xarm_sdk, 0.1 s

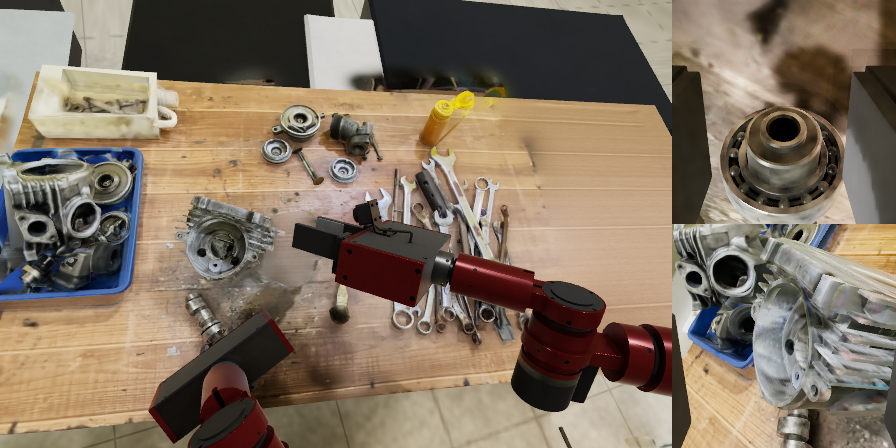R 524 -70 192, 53 76 -37, 43 -62 -66, 44. L 438 55 35, 40 5 -91, -46 87 -15, 31. Camera 323 21 646, 41 -23 -88, -18 -97 17
right.set_servo_cartesian([523.6, -69.6, 192.2, -119.6, -40.8, -14.2])
right.set_gripper_position(475)
left.set_servo_cartesian([437.6, 55.5, 35.0, -170.5, 22.0, -148.7])
left.set_gripper_position(340)

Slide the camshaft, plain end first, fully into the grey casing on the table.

right.set_gripper_position(476)
left.set_servo_cartesian([438.9, 56.0, 27.9, -170.6, 22.0, -148.6])
left.set_gripper_position(316)
